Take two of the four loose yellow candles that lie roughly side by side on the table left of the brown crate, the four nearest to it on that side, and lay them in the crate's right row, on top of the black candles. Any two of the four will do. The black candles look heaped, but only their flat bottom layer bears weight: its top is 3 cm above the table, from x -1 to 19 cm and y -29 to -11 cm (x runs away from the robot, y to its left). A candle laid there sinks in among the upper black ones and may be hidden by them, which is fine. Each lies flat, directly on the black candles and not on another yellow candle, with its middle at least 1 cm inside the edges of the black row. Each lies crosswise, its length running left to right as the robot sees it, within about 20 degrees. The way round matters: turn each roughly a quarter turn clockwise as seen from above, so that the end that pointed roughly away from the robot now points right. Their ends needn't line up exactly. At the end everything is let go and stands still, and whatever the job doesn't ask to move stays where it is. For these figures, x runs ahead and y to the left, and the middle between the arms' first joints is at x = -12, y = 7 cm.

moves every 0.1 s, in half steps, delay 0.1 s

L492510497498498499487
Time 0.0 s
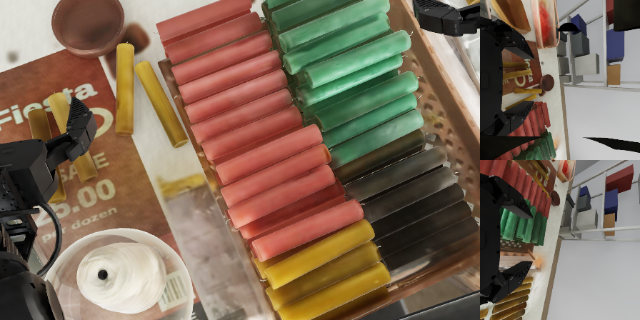C576 R570660360454560566582500557108e606651244 L434664315487560579599500517108e462657196

L487520495496498499487
L472542490491496495476
L460560486487494493482
L449580482484492492477
L445594482482492491484e467494497
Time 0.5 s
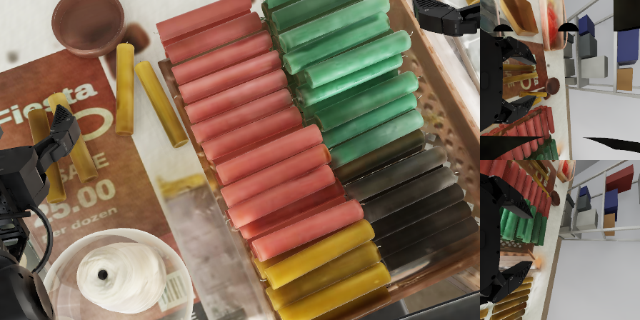C576 R570660360454560566582500557108e606651244 L428675313486566574598498520083e460657196

L443606482478494490478e460492500
L440610479477492492484
L457606485480494491485
L468606489480496491491
L480588495483498494495
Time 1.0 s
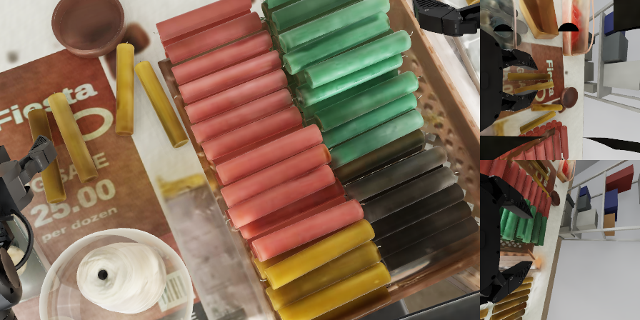C576 R570660360454560566582500557108e606651244 L414704308489581558596493527055e453655198

L492574497485500495500
L498550499491500497500e476492513
L499532502494500498500e479494505
L496516501
L501504503
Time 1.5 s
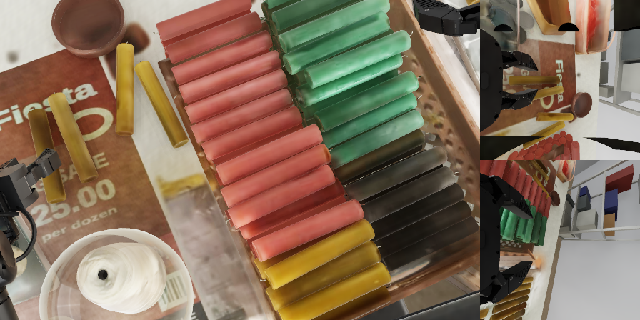C576 R570660360454560566582500557108e606651244 L413716307492585551596493528053e450654201

hold
hold
L502512501
L504526499500498500500
L506548494
L508560494498496499500
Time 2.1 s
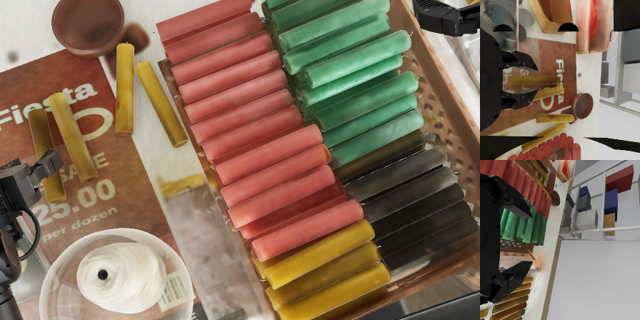C576 R570660360454560566582500557108e606651244 L414720308491585552596493528053e450654201

L506552494
L510540497e495498496
L503526499e487496493
L499522496
L501512498500500500460
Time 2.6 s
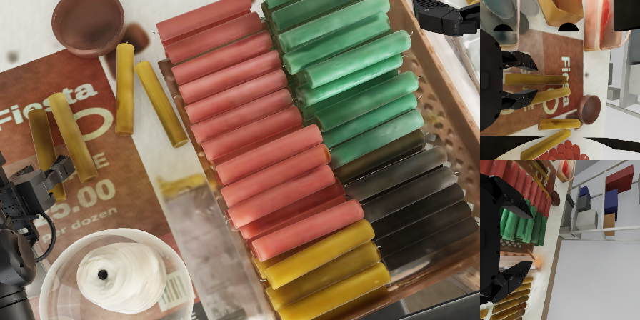C576 R570660360454560566582500557108e606651244 L415730307490585551595493530053e451655200

L501504498500500500460
L501500498500500500460
L501502498500500500468
L501502498500500500468
L501500498500500500467
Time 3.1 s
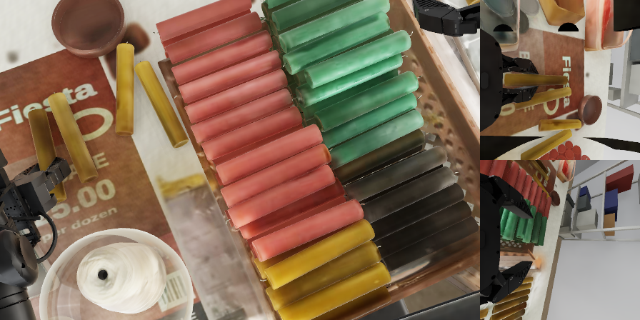C576 R570660360454560566582500557108e606651244 L415730307490585551595493530033e451655200

L500488500
L498478499
L493454502
L491438501
L490444505
L494458504e482494498
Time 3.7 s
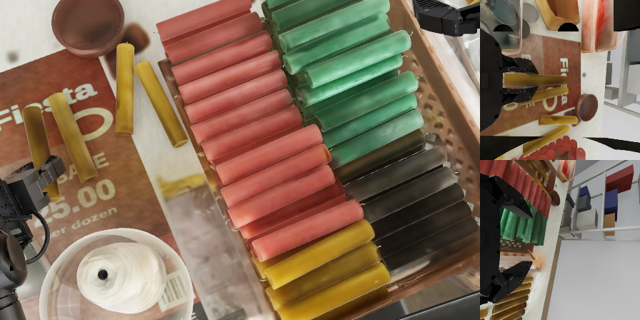C576 R570660360454560566582500557108e606651244 L415721307491586551595493530033e450654200

L495476502e484494497
L493490502
hold
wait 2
L511488506502506501490
L522480510504510501490
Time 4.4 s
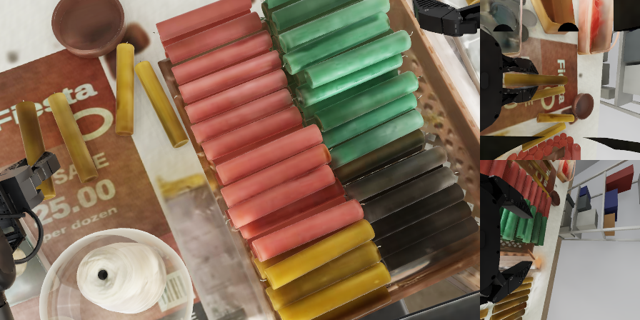C576 R570660360454560566582500557108e606651244 L415718307491585551595493529033e447653199

L547462517506520502490
L571448521508528503490
L592432527511536504490
L610428526513542505490
L617428525514544503490
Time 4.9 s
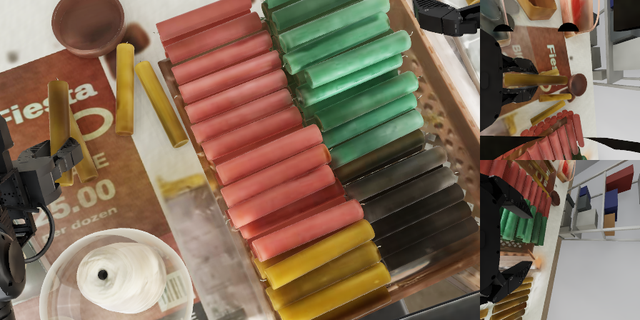C576 R570660360454560566582500557108e606651244 L433704312503581559600495502033e443651196

L620430521512544502490
L624432516512544502490
L628436511513542500490
L631448502511542500490
L634456495509540499490e475486523
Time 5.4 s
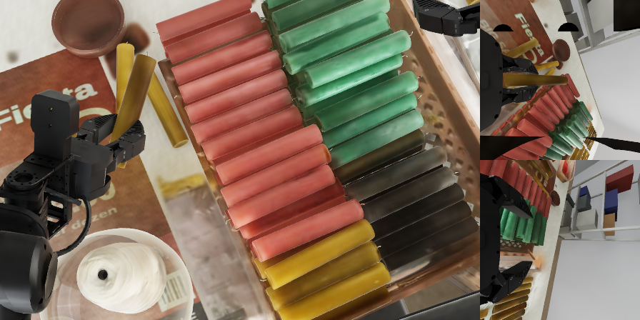C576 R570660360454560566582500557108e606651244 L465689315526575561593497464033e436648198

L636470483506538500490
L632480475506534502490
L635488467504532499490
L636492464504530499490
L637494462502528501490
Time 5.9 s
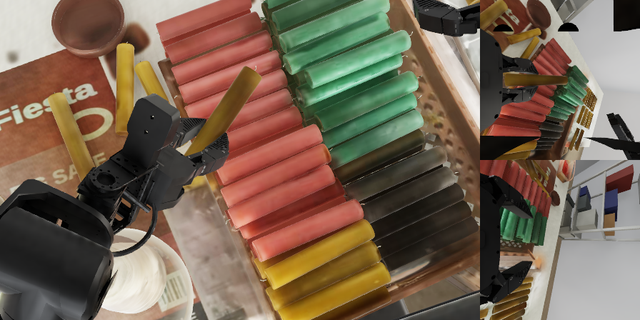C576 R570660360454560566582500557108e606651244 L496685309541573554580499440033e435647203

L637494460502528501490
L635494461502526501490
L632498458500524500490
L634498457500524500490
L632502456499522502490
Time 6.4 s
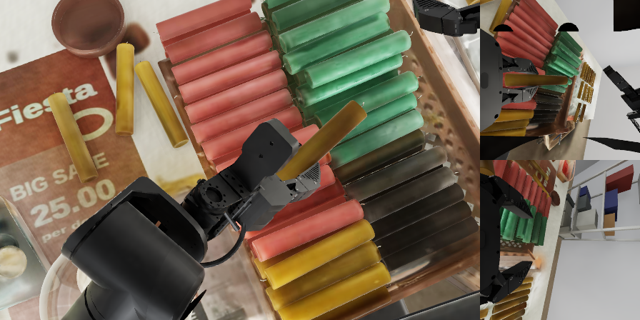C576 R570660360454560566582500557108e606651244 L533684297553573543563500423033e447651214

L632504456499520502490
L631506455499520502490
L628514452497520503490
L626522451496520505490
L606534459498518506490e560494540
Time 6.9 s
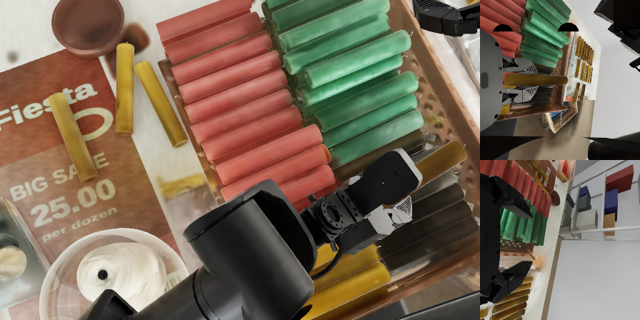C576 R570660360454560566582500557108e606651244 L567687286558575532549499413033e463653223

L585544464497516508490e547490536
L547556481497510509490
L526558486497506508490
L500580494496502511490
L492594493493500513490
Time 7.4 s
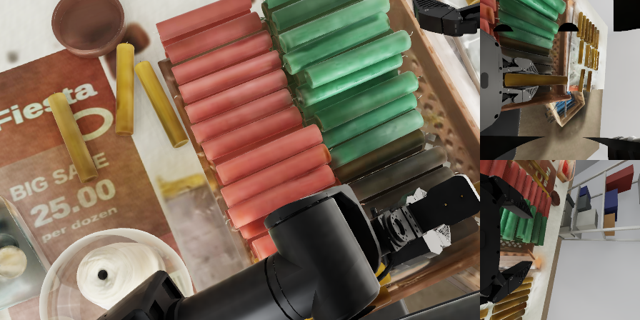C576 R570660360454560566582500557108e606651244 L578702280554580525542500409033e472652229

L487592493494500511490
L489582494495500509490e499496508
L492560493497500508490e500496511
L491542501500500506490
L498524499
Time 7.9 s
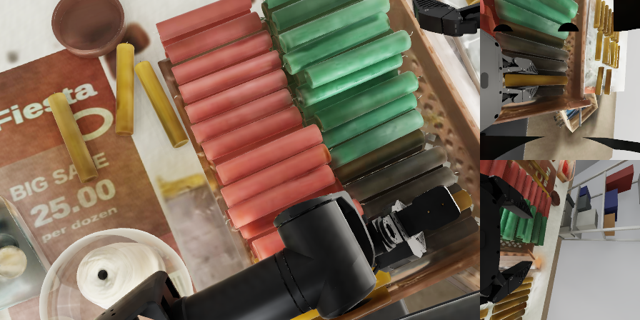C576 R570660360454560566582500557108e606651244 L575721279547585522543500410033e473652229

L500516500499502502490
L500508500499502502519
L501502503500500500519
L502500501500500500517
L500500500500500500508
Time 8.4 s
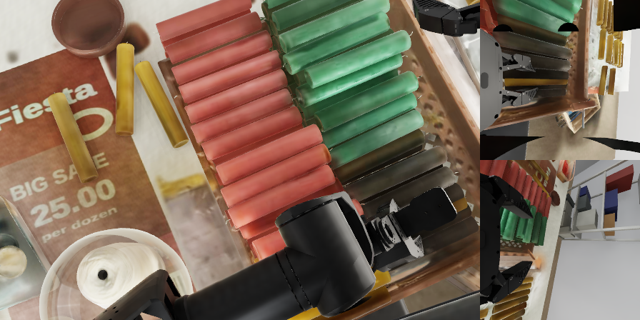C576 R570660360454560566582500557108e606651244 L575723279547586522542500409050e473652230

hold
hold
hold
L502486501
L504472501501500496500
L509438505503500491500
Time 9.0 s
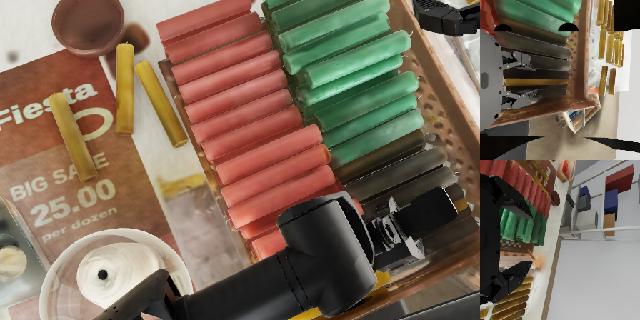C576 R570660360454560566582500557108e606651244 L576720279548585522542500409052e472652230

L505416504504500489500
L503400503507500487500
L499398504507500487500
L488414504506498489500
L476428506505494491500
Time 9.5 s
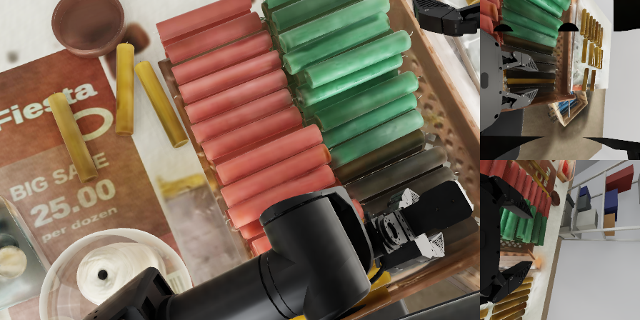C576 R570660360454560566582500557108e606651244 L575697280556579526542500409052e467652228

L443446516503488491500
L418452526503482491500e432500476
L389468537504476495500e421496465
L379474548506472496500
L374488544503470497500
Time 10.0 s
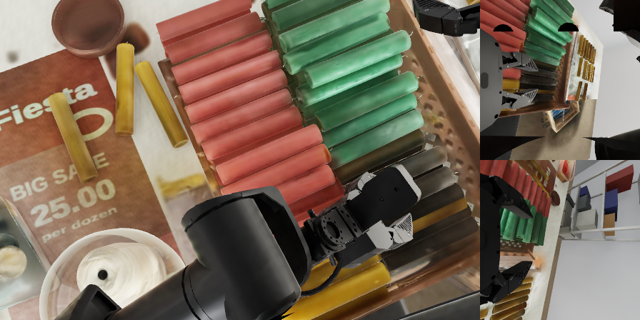C576 R570660360454560566582500557108e606651244 L553687287554575538557500418052e453652220

L375492542501472496500
L374496544501472496500
L373500546503470497500
L375502542503470499508
L373504542500470500508e457480455
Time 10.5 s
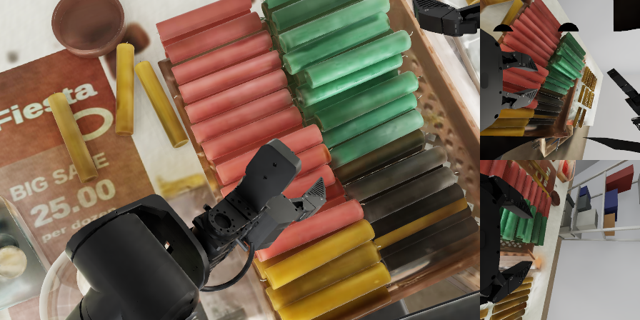C576 R570660360454560566582500557108e606651244 L520687298544573552576500435053e439649206

L372502544500468500507e464482459
L366504548502466501500
L369506545500466500500
L369508545498466499500
L369508545497464501500
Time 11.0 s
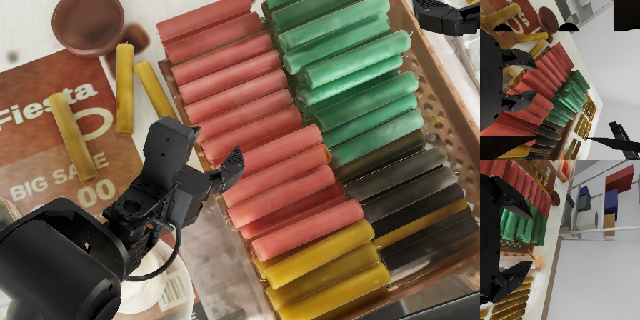C576 R570660360454560566582500557108e606651244 L491688308530573562590500457060e433646198

L368510544497462501500
L370522537496458501500
L368536530491454501500
L378554516487452500500
L381562511487450500500
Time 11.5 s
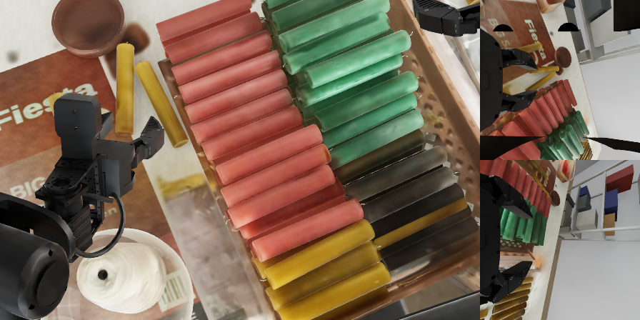C576 R570660360454560566582500557108e606651244 L457694318504576565600500494060e438649198

L392572500484452497500
L398576493482452496500
L415566493486458497500
L437558492489466496500
L458540493493478495500
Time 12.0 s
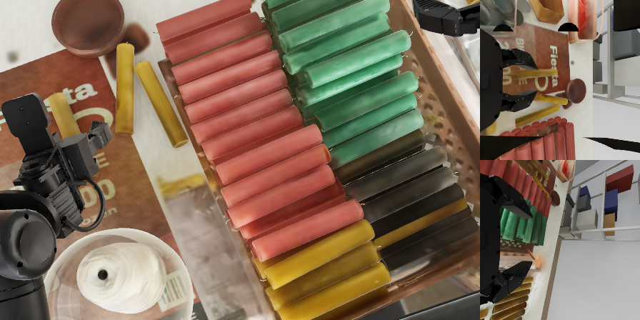C576 R570660360454560566582500557108e606651244 L430713317480585549593501537060e449654204

L472524496497486497500
L485510501498492499500
L495502502e490496503
L499498502e488496498
hold
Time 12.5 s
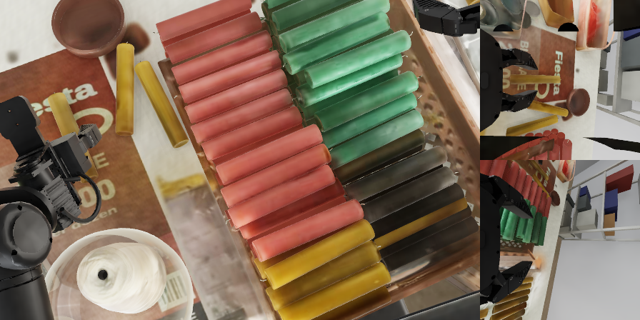C576 R570660360454560566582500557108e606651244 L427716316478586547591500542060e451654206

hold
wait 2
L500514500
L500528500
L501550496
L504564495
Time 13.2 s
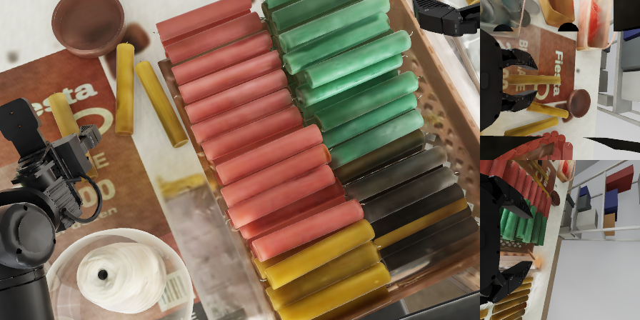C576 R570660360454560566582500557108e606651244 L427720317478585547590500543060e450654205

L505558493
L502544494
L499528497
L499518497e485496499
L498508499500500500460e485496499
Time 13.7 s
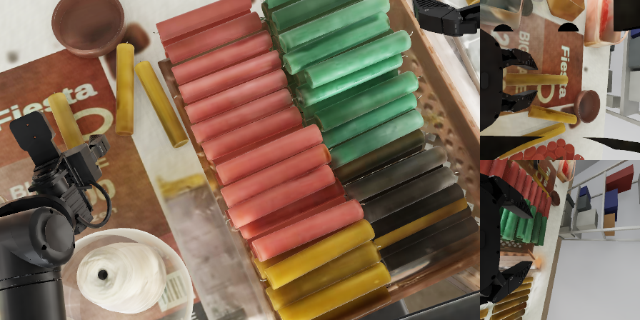C576 R570660360454560566582500557108e606651244 L428731316479586547590499543060e450654205

L496504499499500502460
L499500502500500500460
L499498502500500500467
L500498500500500500467
L500498500500500500467
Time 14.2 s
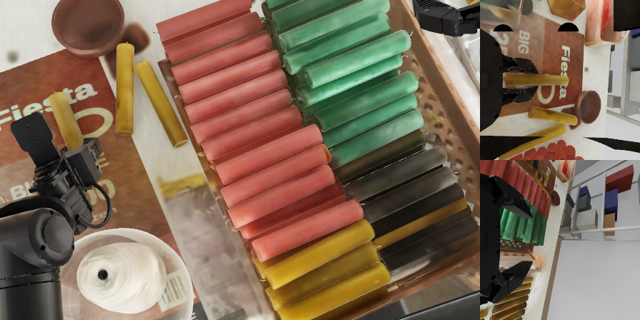C576 R570660360454560566582500557108e606651244 L427731316478586547591500543034e448654205

L500486500
L500476500
L497454503
L496440501
L494446504
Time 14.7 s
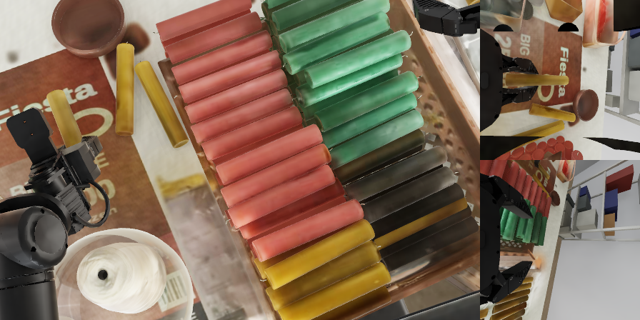C576 R570660360454560566582500557108e606651244 L428723316478586546591500542034e448654205

L497462503
L499482502
L499492502
hold
hold
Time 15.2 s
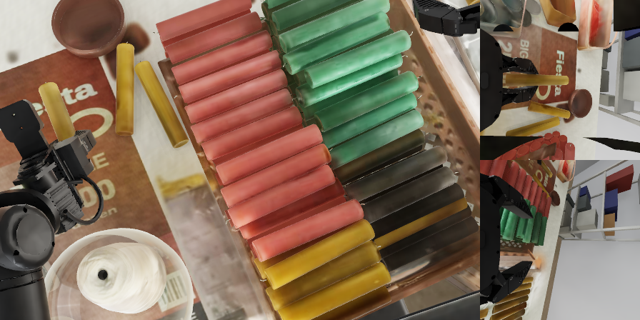C576 R570660360454560566582500557108e606651244 L427719316478586546591500542034e448653204

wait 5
L508488503502504501490
L518476504504510501490
L535454508508522503490
L554438511509530503490
L574422512513538505490
L590412509516544503490
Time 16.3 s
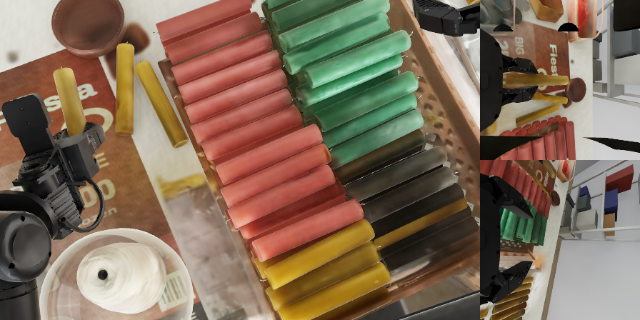C576 R570660360454560566582500557108e606651244 L436708318485582555596500526034e443652202

L601414502514548503490
L607420498514548503490
L616434490513548500490
L622446484511548500490
L624464474509544499490
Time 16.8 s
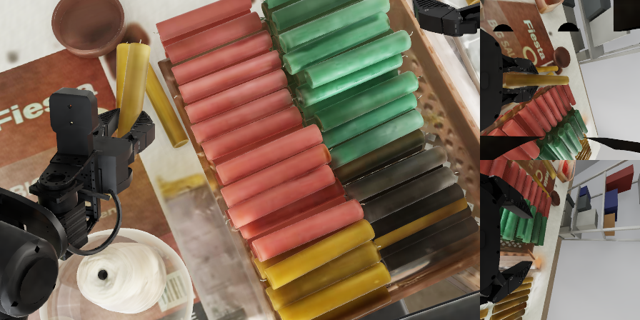C576 R570660360454560566582500557108e606651244 L467687316514575565598500480034e433646199

L627478467506540500490
L632492464503538499490
L633494467501536498490
L632496470500534500490
L635496472500536500490
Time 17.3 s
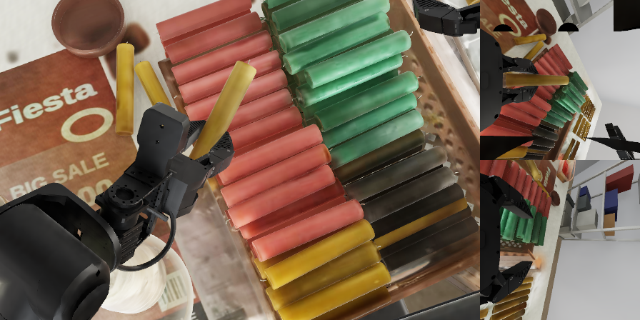C576 R570660360454560566582500557108e606651244 L500685308535573559586500449034e432645205

L635498474500534500490
L633502477499532502490
L635504480499532502490
L632502481499532502490
L632508481497532501490
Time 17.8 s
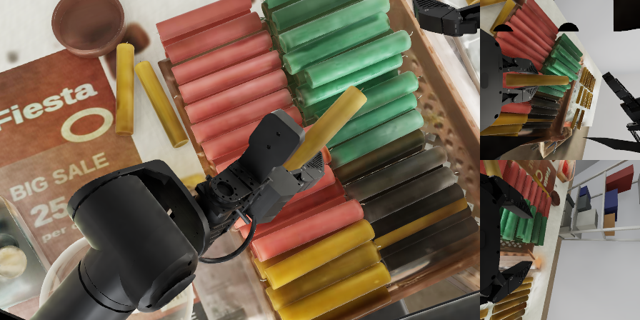C576 R570660360454560566582500557108e606651244 L534685302550574546568500426034e443647222

L631510483497530503490
L626520486498530506490
L622526484498530506490
L596542487497524508490
L574550488497518508490
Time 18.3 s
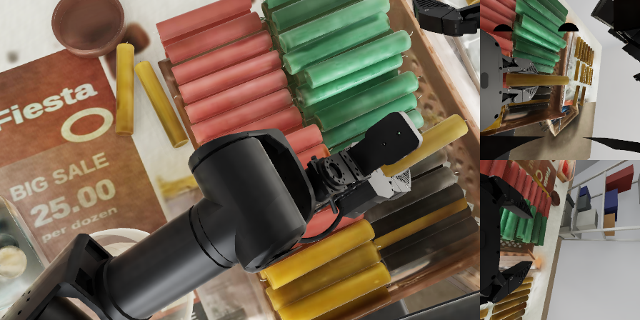C576 R570660360454560566582500557108e606651244 L564689299557576531548500412034e457646238

L537562492497510509490
L515566493495506509490e514488520
L493584495494502511490e506492513
L484598498495500513490
L483594494495500513490
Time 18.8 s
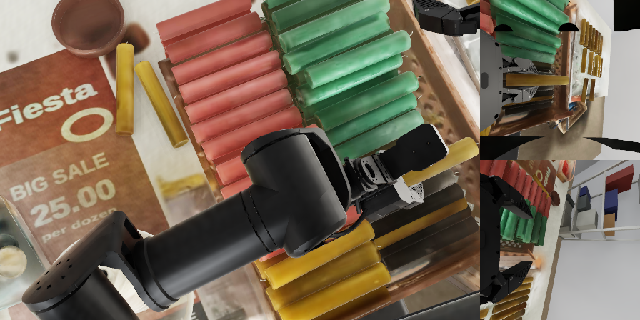C576 R570660360454560566582500557108e606651244 L570709297552582524542500409034e465643244

L489580494497502509490
L493556495496502505490
L491544495496500505490
L497528497
L499520496499500502490
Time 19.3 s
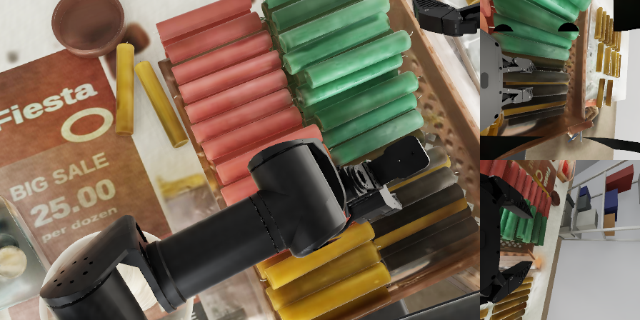C576 R570660360454560566582500557108e606651244 L568721296548585522542500409034e467644244

L501510498499500502519
L503504499500502500519
L501502498500502500517
L496504501499500502508
L496504501
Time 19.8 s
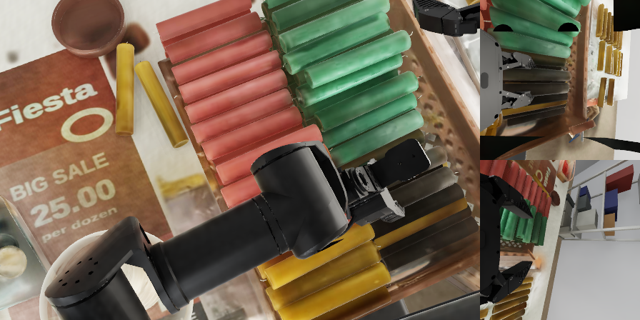C576 R570660360454560566582500557108e606651244 L568723296547585521542500409050e468644244

L497504501
hold
hold
hold
L500488500
L500476500501500498500
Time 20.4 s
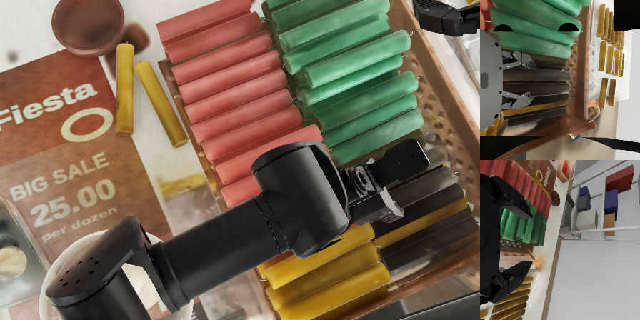C576 R570660360454560566582500557108e606651244 L568723295546586521542500409052e467644244

L503448503505500493500
L499430504505500491500
L498404506505500487500
L494390506507500486500
L489400507509500486500
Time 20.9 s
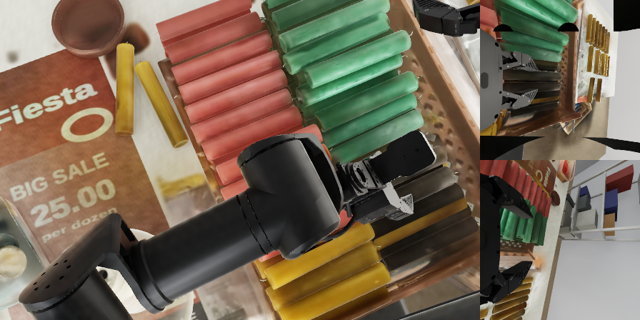C576 R570660360454560566582500557108e606651244 L568706296553582524542499409052e462643243

L489414502507500487500
L489442502503498491500
L492460504502500494500
L496484499
L498494499
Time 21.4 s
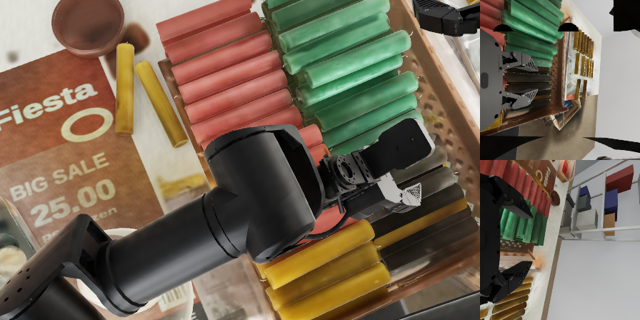C576 R570660360454560566582500557108e606651244 L566690297559576527542500409052e455642243

hold
hold
hold
hold
hold
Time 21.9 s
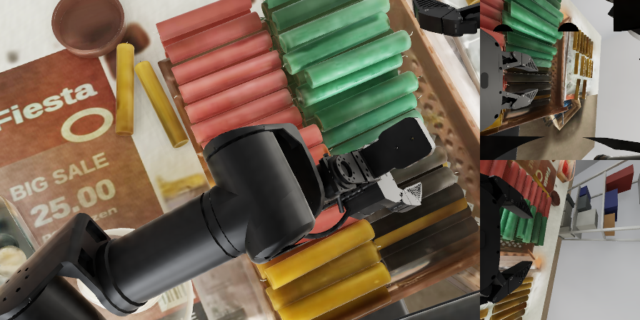C576 R570660360454560566582500557108e606651244 L565690296559576527541500409052e455642243

hold
hold
hold
hold
hold
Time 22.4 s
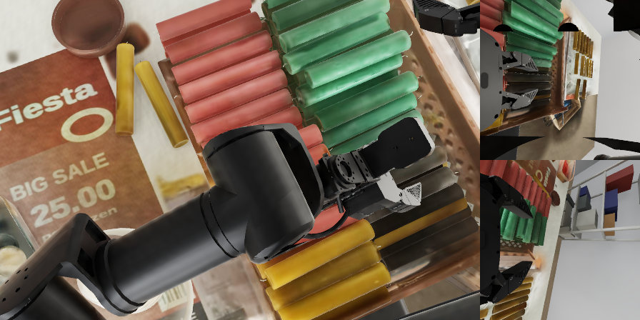C576 R570660360454560566582500557108e606651244 L565690296559576527541500409052e455642243

hold
hold
hold
hold
hold
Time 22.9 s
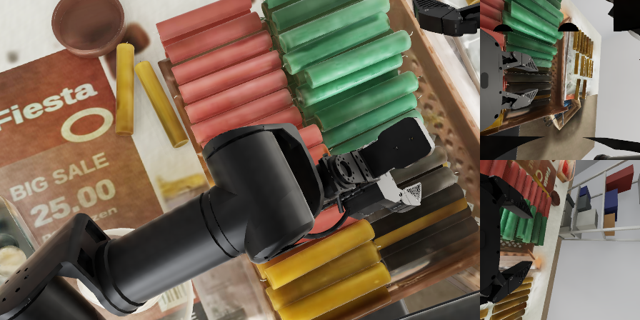C576 R570660360454560566582500557108e606651244 L565690296559576527541500409052e455642243

done
